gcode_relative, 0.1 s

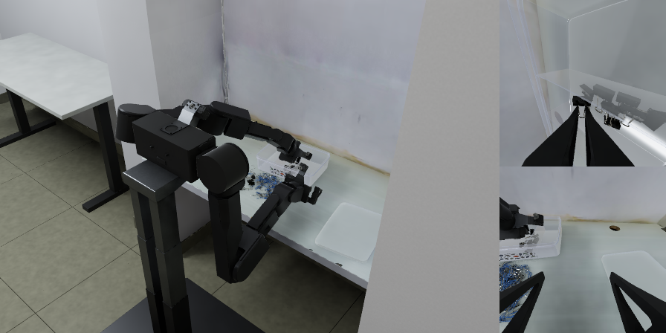R 443 -231 120, 93 0 -36, 0 -100 1, 99. L 664 -9 48, 61 9 -79, -78 -12 -62, 10. Camera -818 -1002 1214, 63 53 -56, 65 -76 0

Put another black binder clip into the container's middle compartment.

T1 G91 G1 X0.0 Y0.0 Z0.0 A0.0 B0.0 C0.0 S99.3
T2 G91 G1 X0.0 Y0.0 Z0.0 A0.0 B0.0 C0.0 S0.0
